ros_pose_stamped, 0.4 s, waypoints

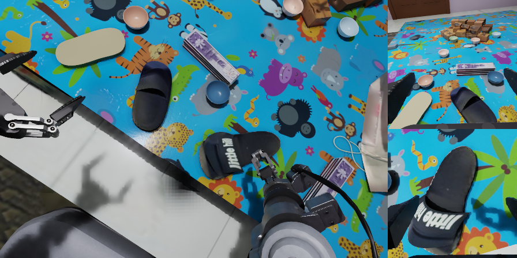R 539 -230 368, 52 -2 -86, -35 -92 -19, 100. L 418 212 551, 95 -14 -28, -15 -99 -1, 100. Camera 367 -6 931, 25 -2 -97, 54 -83 16
right_pose: {position: {x: 0.5393, y: -0.2303, z: 0.3675}, orientation: {x: -0.943, y: 0.196, z: -0.265, w: 0.046}}
right_gripper: {position: 0.1004}
left_pose: {position: {x: 0.4179, y: 0.2123, z: 0.5511}, orientation: {x: 0.798, y: -0.066, z: 0.598, w: 0.040}}
left_gripper: {position: 0.1004}

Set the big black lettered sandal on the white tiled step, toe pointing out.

right_pose: {position: {x: 0.5753, y: -0.2308, z: 0.3275}, orientation: {x: -0.946, y: 0.268, z: -0.183, w: 0.021}}
